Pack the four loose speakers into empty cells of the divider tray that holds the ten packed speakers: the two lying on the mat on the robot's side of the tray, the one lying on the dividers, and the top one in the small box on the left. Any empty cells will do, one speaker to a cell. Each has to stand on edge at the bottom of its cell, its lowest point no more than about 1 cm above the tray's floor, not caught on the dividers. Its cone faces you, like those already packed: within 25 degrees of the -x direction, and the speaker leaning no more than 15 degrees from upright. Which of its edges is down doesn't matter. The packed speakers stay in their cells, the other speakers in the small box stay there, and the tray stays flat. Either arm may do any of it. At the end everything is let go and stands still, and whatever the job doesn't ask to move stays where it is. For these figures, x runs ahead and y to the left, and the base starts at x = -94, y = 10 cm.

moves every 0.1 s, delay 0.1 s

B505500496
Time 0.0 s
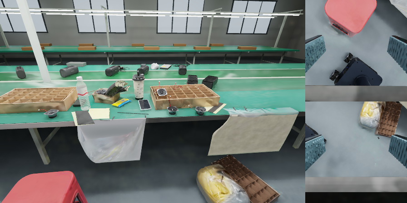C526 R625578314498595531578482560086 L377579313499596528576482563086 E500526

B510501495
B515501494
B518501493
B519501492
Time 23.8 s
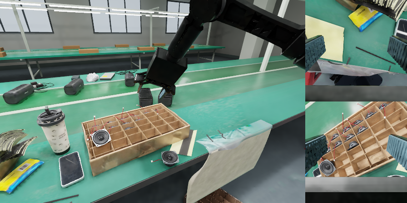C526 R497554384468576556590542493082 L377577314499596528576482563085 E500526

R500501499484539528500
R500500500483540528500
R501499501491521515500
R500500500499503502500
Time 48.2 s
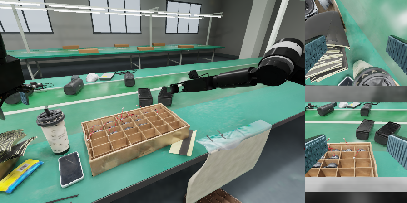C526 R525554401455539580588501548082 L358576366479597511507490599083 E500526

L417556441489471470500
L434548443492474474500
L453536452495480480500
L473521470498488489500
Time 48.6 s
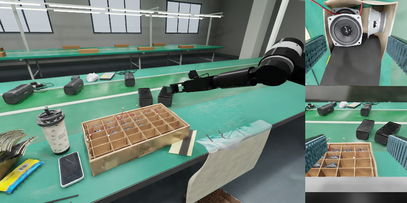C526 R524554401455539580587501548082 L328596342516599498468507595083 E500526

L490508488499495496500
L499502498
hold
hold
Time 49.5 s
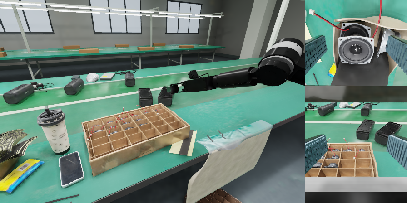C526 R525554401455539580588501548082 L327602340514599498470506595083 E500526

L501514499
L501509500
L501505500
L501505500
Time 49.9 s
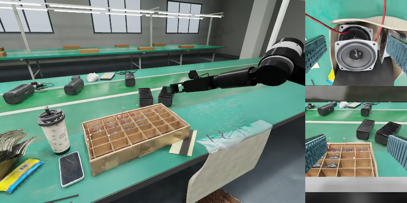C526 R525554401455539580588501548082 L328606340514599498470506595083 E500526

L500503500500499500460
L500501500500499500460
L500500500500500500460
L499500500500500500460
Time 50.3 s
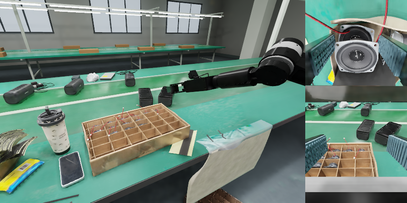C526 R525554401455539580588501548082 L328607339514599497470507595062 E500526

L499499500501500500460
L500499500501500500460
L500492500
L500485500
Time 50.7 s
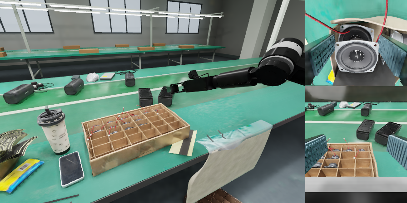C526 R525554401455539580588501548082 L328605339514599498469506595062 E500526

L500477500
L500473500
L507464503502505506490
L513456506505511512490
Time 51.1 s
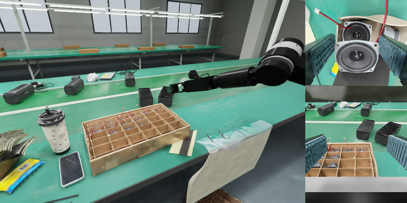C526 R525554401455539580588501548082 L329593340510599499472504596062 E500526

L515460507507512514490
L514466506506511514490
L513470505506512514490
L511472505507512514490
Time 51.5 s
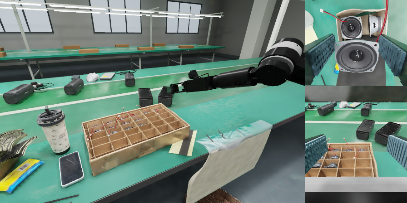C526 R525554401455539580588501548082 L335578343490599508491491599062 E500526

L506484503504507508490
L502496500
L500500500
hold
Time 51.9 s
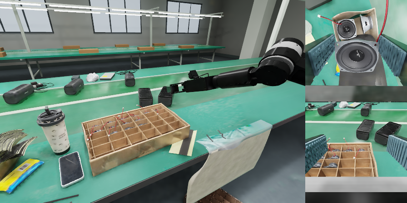C526 R525554401455539580588501548082 L337574343484598512498487599062 E500526

L505495506501502504490
L520482523503509514490
L542465544507518526490
L568451557511526535490
L595444559514531540490
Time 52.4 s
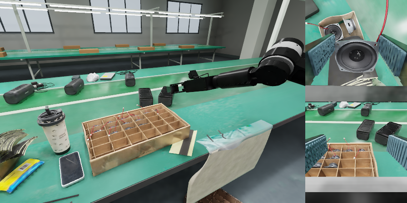C526 R525554401455539580588501548082 L353560360456585529527482595062 E500526

L619445552517535543490
L633453537517536540490
L631466519516533534490
L608481505513527526490
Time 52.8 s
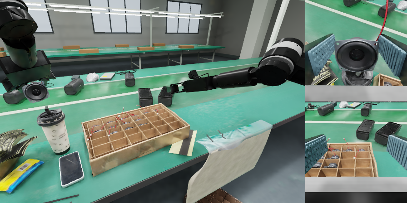C526 R525554401455539580588501548082 L406541376445542572577493563062 E500526

L568492498507517515490
L526497498502507506490
L504499500
hold
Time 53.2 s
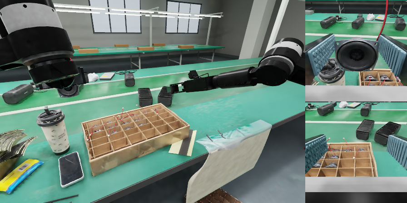C526 R525554401455539580588501548082 L423539376452530583587501550062 E500526

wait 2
L502506503
L506522508500499500490
L511542513500498501490
L518558515
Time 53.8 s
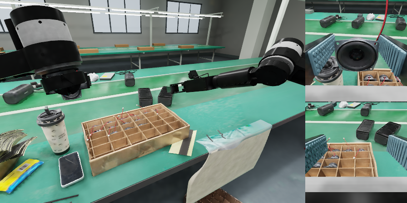C526 R525554401455539580588501548082 L426548379451529582586500552062 E500526

L524567512
L528571507
L529564501
L524553496499502499490
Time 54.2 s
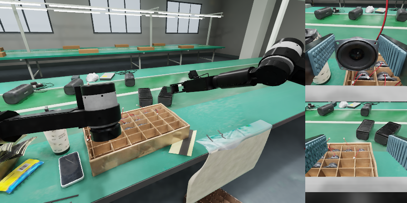C526 R525554401455539580588501548082 L436575382450529582586501552062 E500526

L515533495
L506513498
L502503500
hold
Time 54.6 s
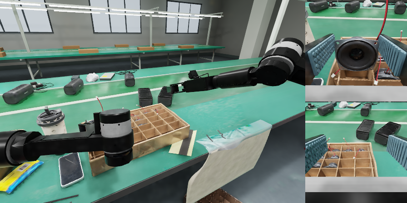C526 R525554401455539580588501548082 L440584381452530582586500550062 E500526

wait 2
L500506499501501500490
L499512499
L499508500
L500506500
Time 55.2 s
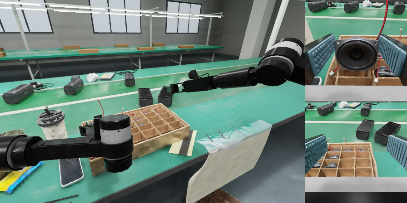C526 R525554401455539580588501548082 L440587381453529583587500550062 E500526

L500508500
L500512500
L500514500
L500515500
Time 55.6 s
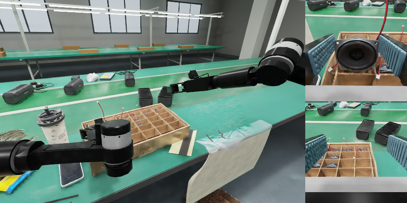C526 R525554401455539580588501548082 L440591381453529583587500550062 E500526

L500511500
L500510500
L500513500
L500512499
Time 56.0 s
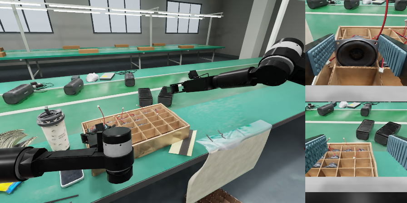C526 R525554401455539580588501548082 L440596381452529583587500550062 E500526

L500511499
L500511500
L500508500
L500504500
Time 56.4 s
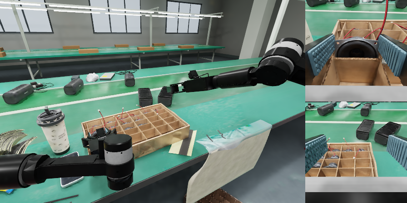C526 R525554401455539580588501548082 L440600381452529583587500550062 E500526

L500502500500500500514
L500501500500500500511
L500500500500500500510
L500500500500500500505
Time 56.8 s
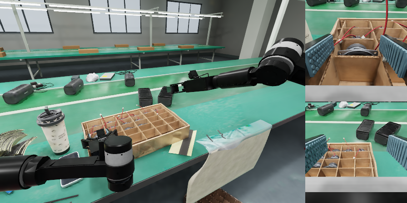C526 R525554401455539580588501548082 L440600381452529583587500550070 E500526

hold
hold
hold
L500494500500500500514
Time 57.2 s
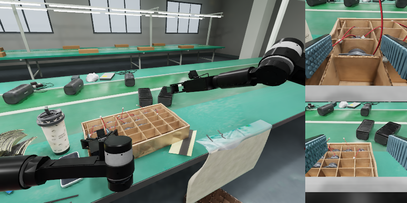C526 R525554401455539580588501548082 L440600381452529583587500550070 E500526

L500488500500500500514
L504477490500500500511
L508469479
L509469477
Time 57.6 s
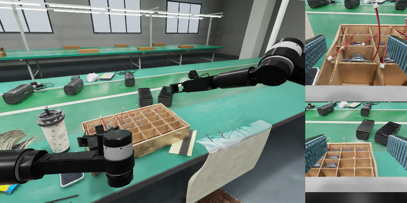C526 R525554401455539580588501548082 L441592377452529583587500550083 E500526

L509470478
L509473479
L508476481
L505486489
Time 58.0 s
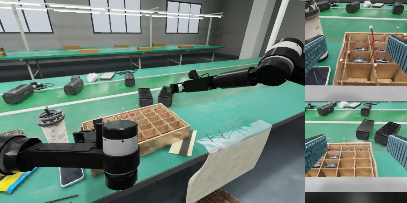C526 R525554401455539580588501548082 L445580368452529583587500550083 E500526

L501496497
hold
hold
hold
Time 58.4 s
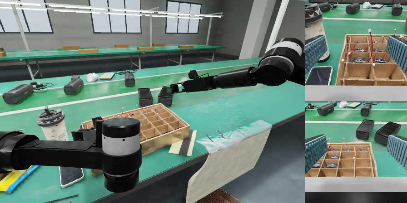C526 R525554401455539580588501548082 L445579367453529583587500550083 E500526

hold
hold
hold
hold
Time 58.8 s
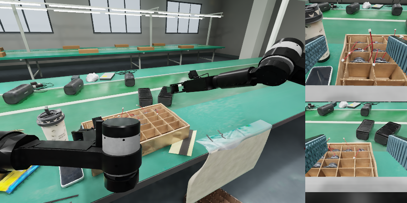C526 R525554401455539580588501548082 L445579367453529583587500550083 E500526

hold
hold
hold
hold
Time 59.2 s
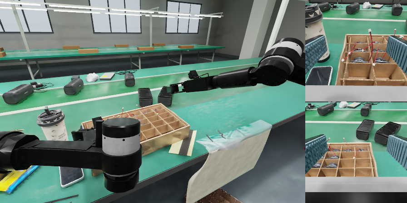C526 R525554401455539580588501548082 L445579367453529583587500550083 E500526

hold
hold
hold
hold
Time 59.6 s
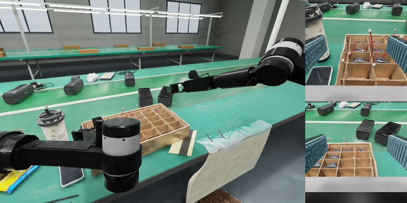C526 R525554401455539580588501548082 L445579367453529583587500550083 E500526

done
